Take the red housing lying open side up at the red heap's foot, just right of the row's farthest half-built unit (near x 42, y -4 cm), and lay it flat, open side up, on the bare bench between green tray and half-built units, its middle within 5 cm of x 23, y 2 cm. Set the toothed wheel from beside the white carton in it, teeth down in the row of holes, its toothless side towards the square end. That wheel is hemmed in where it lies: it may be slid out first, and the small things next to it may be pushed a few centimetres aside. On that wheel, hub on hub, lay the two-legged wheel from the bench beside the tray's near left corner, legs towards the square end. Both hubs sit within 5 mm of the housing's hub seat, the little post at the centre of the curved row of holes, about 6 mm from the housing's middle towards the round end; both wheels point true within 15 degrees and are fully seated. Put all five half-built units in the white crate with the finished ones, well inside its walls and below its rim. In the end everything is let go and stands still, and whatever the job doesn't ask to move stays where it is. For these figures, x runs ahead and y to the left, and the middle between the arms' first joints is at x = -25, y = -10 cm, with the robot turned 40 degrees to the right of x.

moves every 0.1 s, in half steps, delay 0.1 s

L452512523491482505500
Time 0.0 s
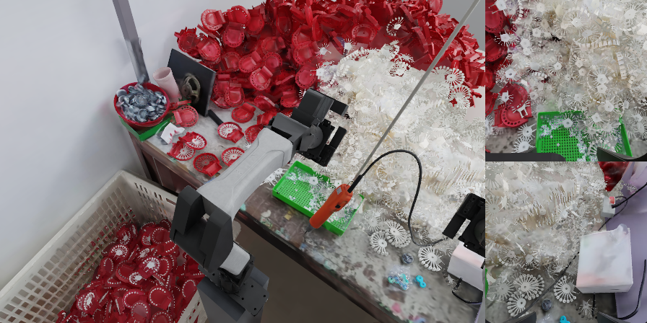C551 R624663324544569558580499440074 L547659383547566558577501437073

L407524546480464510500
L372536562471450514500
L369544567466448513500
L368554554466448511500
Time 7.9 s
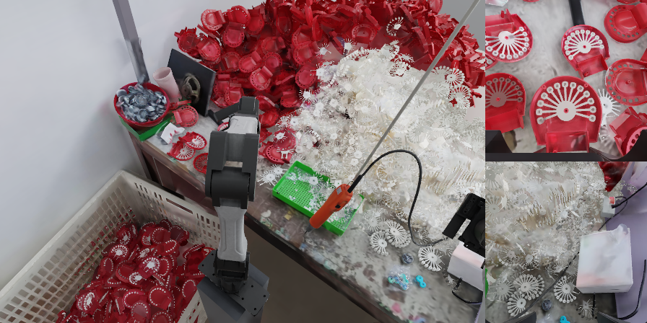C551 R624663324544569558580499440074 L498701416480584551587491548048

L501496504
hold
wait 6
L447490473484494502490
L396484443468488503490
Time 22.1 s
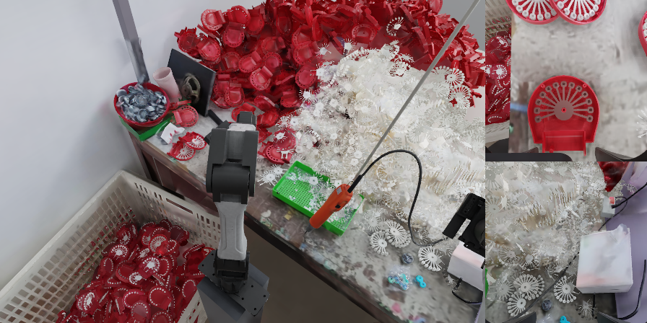C551 R624663324544569558580499440074 L493713404466589530565499576069

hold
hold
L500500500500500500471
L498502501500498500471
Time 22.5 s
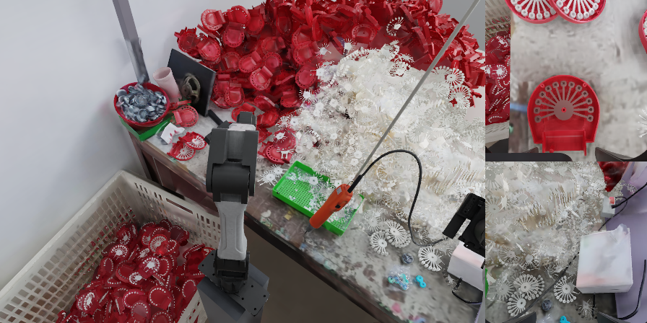C551 R624663324544569558580499440074 L493713404466589530566499575062

L498502501500498500486
L500502500500500500493
L500502500500500500493
L500502500500500500492
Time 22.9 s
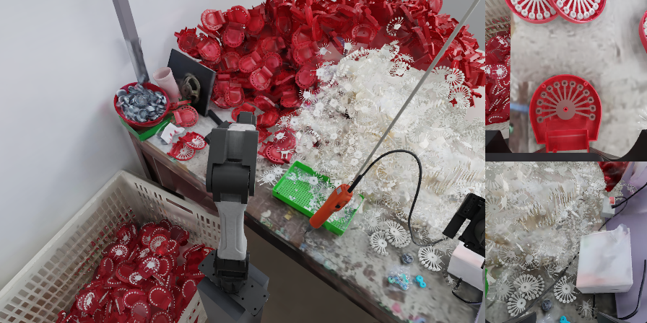C551 R624663324544569558580499440074 L493713404466589530566499575048

L501492502504500499490
L499482504506500498490
L501452512516500498490
L503422518526500497490
L503424518526500497490
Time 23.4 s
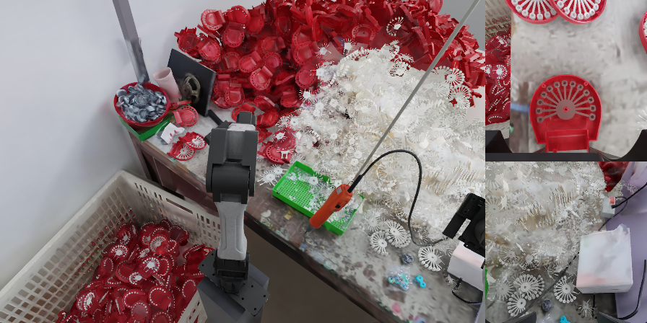C551 R624663324544569558580499440074 L493712405467589531566498576048

L502440516520500499490
L502468508510500499490
L502478506508500500490
L502478506508500500490
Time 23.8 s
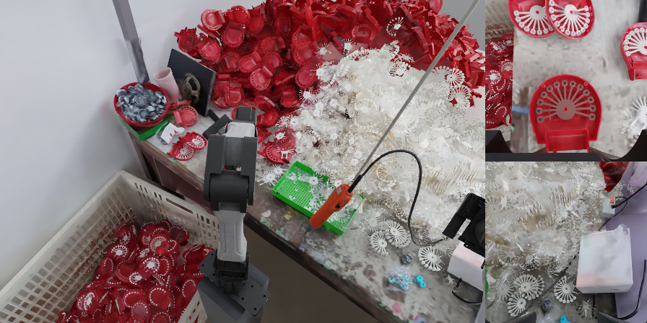C551 R624663324544569558580499440074 L493706406467587537565492575048

L502478506508500500490
L502480506506500500490
L501484504
L501490504
L501494502
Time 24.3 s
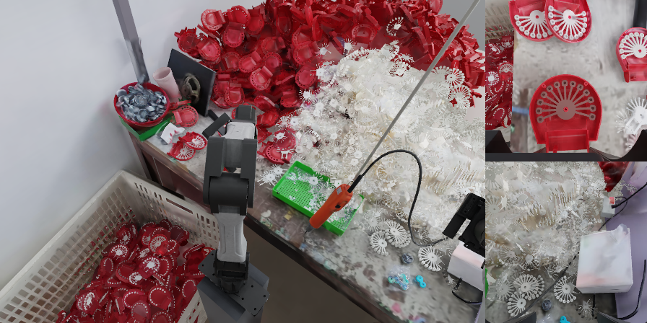C551 R624663324544569558580499440074 L493704406468586539565491575048

L501496502
L501496502
L501496502
L499496502
L499496502
L499496502
L499496502
L499496502
L501496502
L501496504
L499496504
L499496504
L454490469489498499490
L408486434475494500490
L368488418480494501490
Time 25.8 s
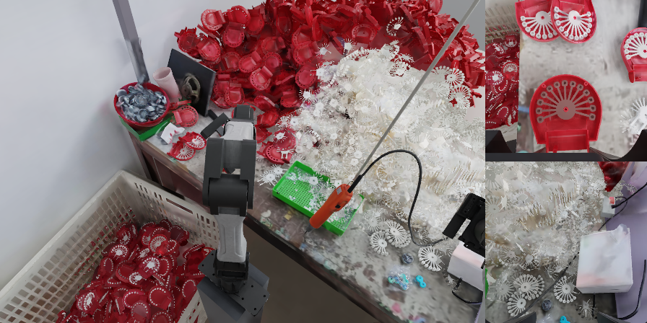C551 R624663324544569558580499440074 L489703403466587535564494577048

L359496422492498500490
L362526413495502497490
L367558397488506495490
L372584394486508493490
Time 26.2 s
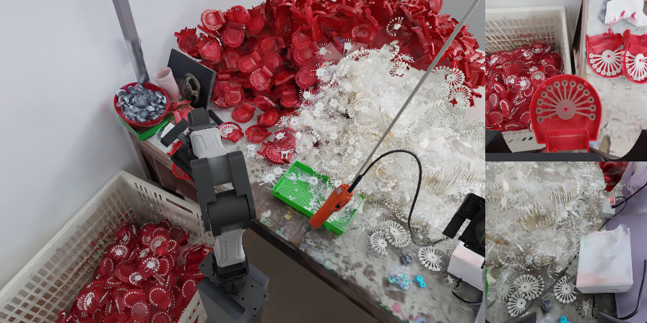C551 R624663324544569558580499440074 L462699392460587531555496584048

L376594395487512491490
L391608405487512489490
L408628413486514485490
L450670431482516480490
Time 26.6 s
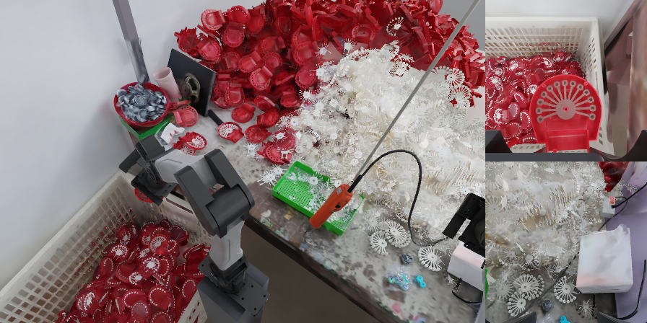C551 R624663324544569558580499440074 L435709378456586527549497587048

L481698445484516478490
L506716455483514474490
L516720452482510472490
L512714451485506475490
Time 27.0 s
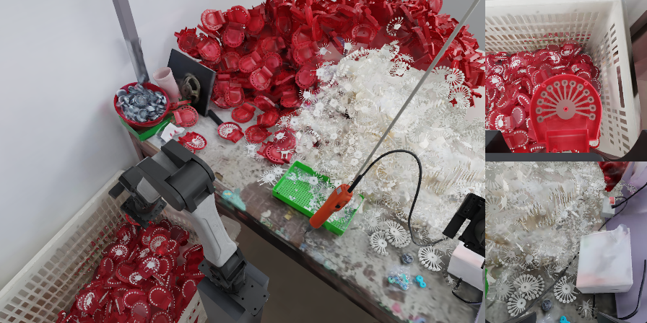C551 R624663324544569558580499440074 L424737372461589524552500585048

L506708455487504476490
L493698467491504482490
L485692475494502485490
L489688476494502485490
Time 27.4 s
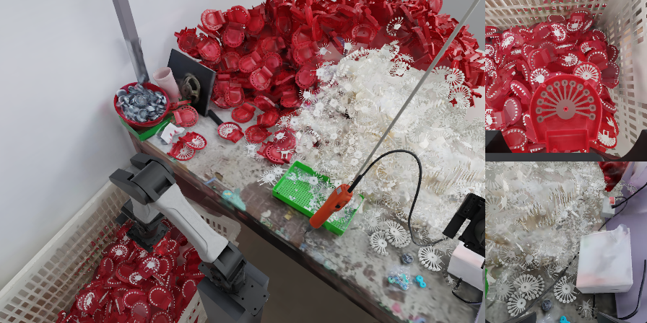C551 R624663324544569558580499440074 L421770366469593518552501586048

L497686472494502485490
L510668475494504487490
L519650478497504490490
L526622483500504492490
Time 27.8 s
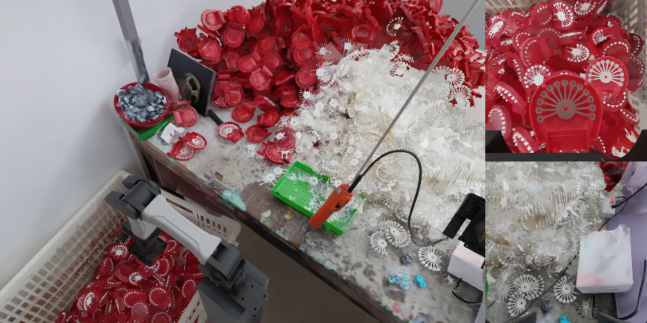C551 R624663324544569558580499440074 L416798364473595514551502586048

L529606484500502492490
L531584483500502492490
L531570483500502492490
L534550480500502492490
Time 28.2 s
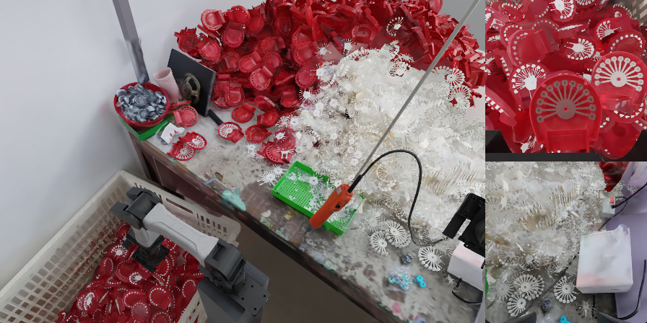C551 R624663324544569558580499440074 L415811365473595514552502586048

L536536480500502492490
L538530479500502492490
L536530480500502492490
L538530479499502490514
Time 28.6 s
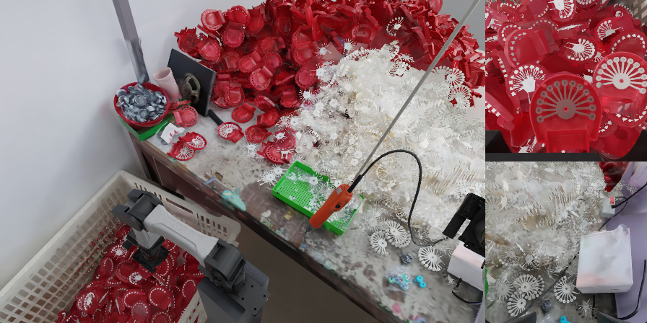C551 R624663324544569558580499440074 L415813365472595515552502585048

L540530479499502490513
L536524480500500492510
L525516487
L514506492
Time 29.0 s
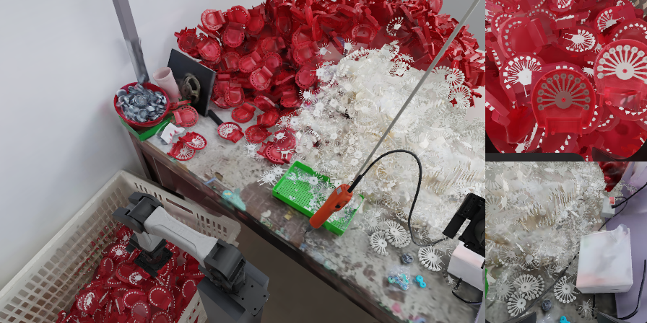C551 R624663324544569558580499440074 L418816363475596515552501585061

L511502495
L507500496
L505500497
hold
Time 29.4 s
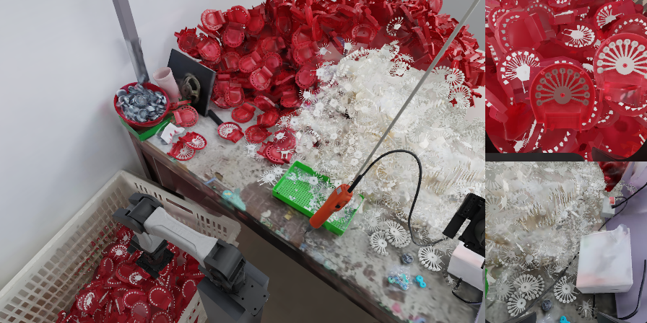C551 R624663324544569558580499440074 L420817363476596515552500585061

L487482506501500502500
L473462516503500505500
L457444524505500509500
L434426539508500514500
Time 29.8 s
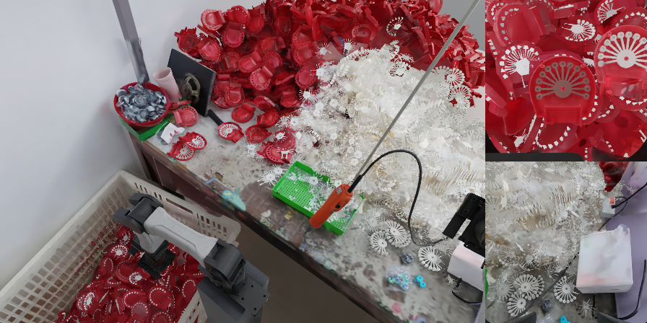C551 R624663324544569558580499440074 L422816361477596514552500585061

L427430543509500516500
L440446537508500514500
L461464523505500509500
L477476515
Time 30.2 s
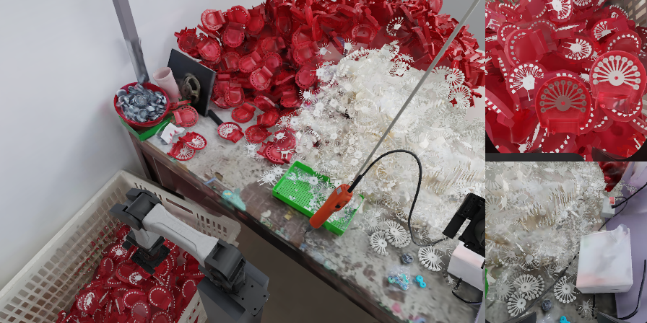C551 R624663324544569558580499440074 L416810365473595517552500585061

L476476513
L475476515
L473476516502500506500
L475480515
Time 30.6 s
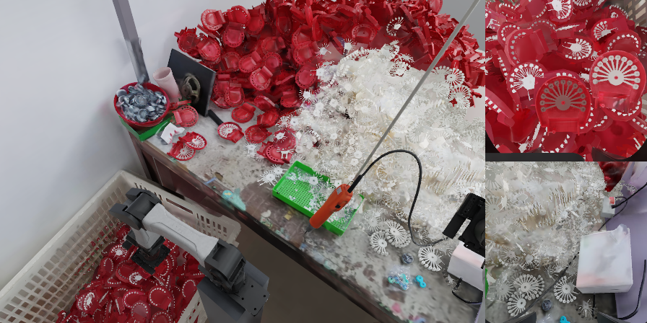C551 R624663324544569558580499440074 L416810365473595517552500585061

L484488509
L495496503
hold
hold
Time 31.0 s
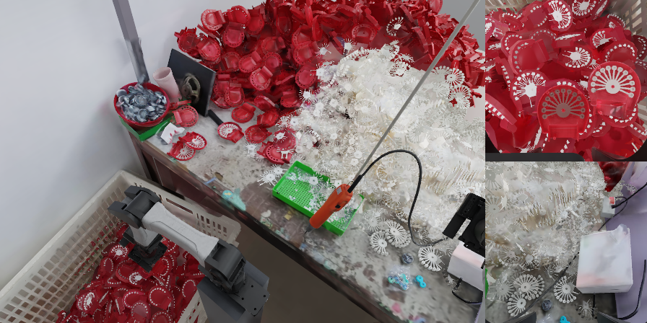C551 R624663324544569558580499440074 L413807366471594518552500585061

hold
hold
L484458517503502505500
L467416530506502509500
L482364542508502508500
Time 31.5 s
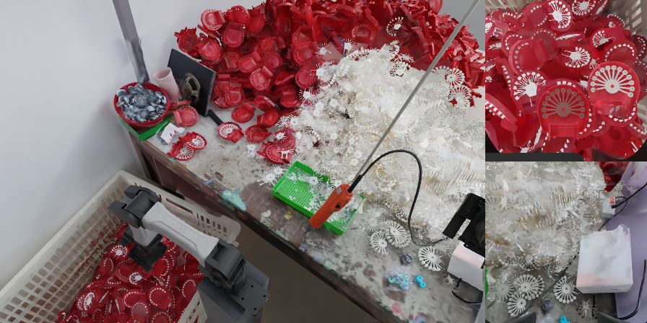C551 R624663324544569558580499440074 L413805367471594518552500585061

L501334549508504506500
L539324552506506500500
L563328549505506495500
L574332542504504491500
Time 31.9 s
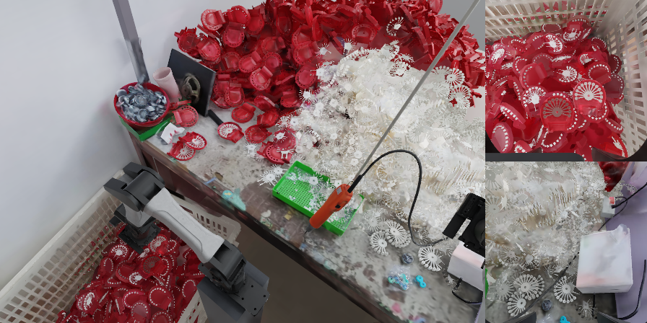C551 R624663324544569558580499440074 L412776374469592522555499583061

L571332541504504493500
L568330544505502495500
L566328546507502494500
L567332548507502494500
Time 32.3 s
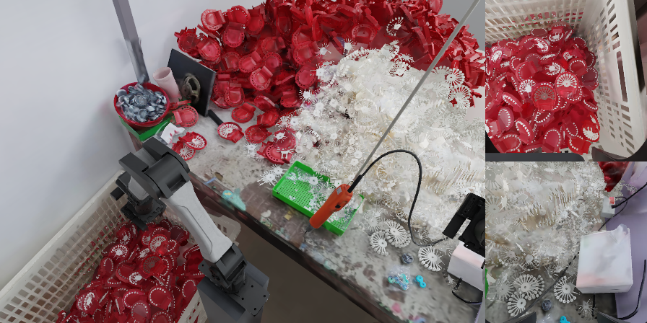C551 R624663324544569558580499440074 L423745381474594523559497580061

L565334549507502494500
L562342568509504495500
L560342585514504498500
L569352595516506498500
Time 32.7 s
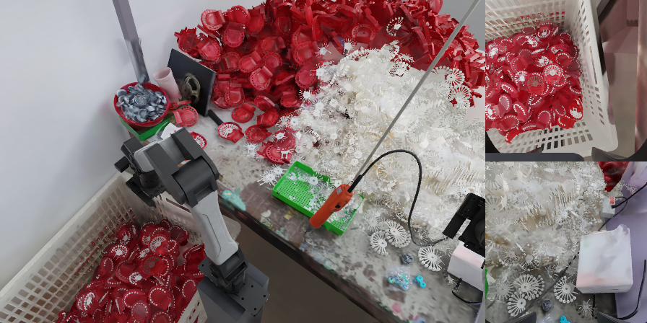C551 R624663324544569558580499440074 L435717387480595523563495577061

L578362597515506496500
L587390607515504496494
L593412614514502496494
L606452625509500495485
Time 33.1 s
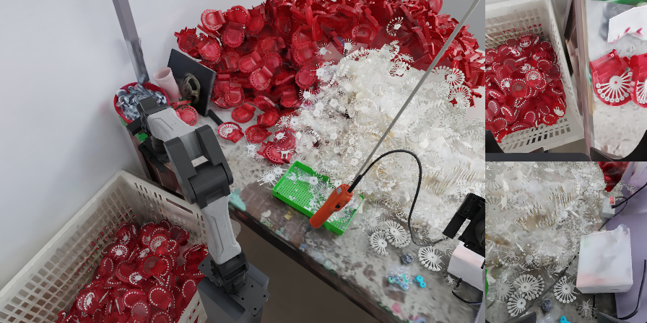C551 R624663324544569558580499440074 L448694402483594530569490572054

L613486635505498495489
L616524638498494492483
L619540632494492491491
L602546624496490493484
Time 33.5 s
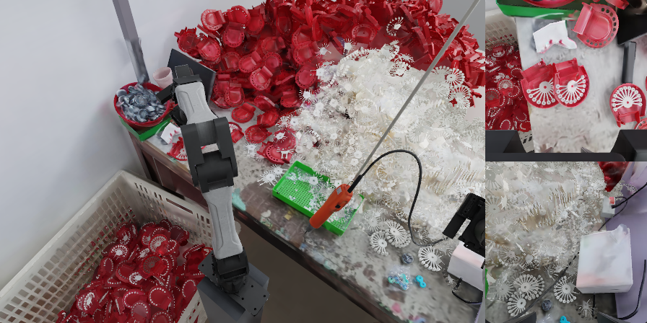C551 R624663324544569558580499440074 L468686424486592536573485567029

L586546618499490496494
L549570588497490497500
L519596563496490499500
L501586533494490500500
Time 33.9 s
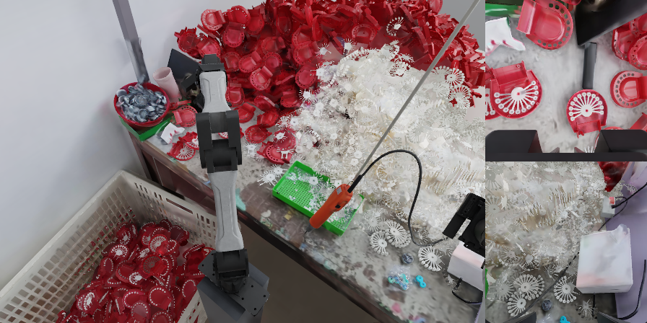C551 R624663324544569558580499440074 L481690442488592538573482567018

L496562518494492500500
L498540509496494499500
L498534509
L500534506
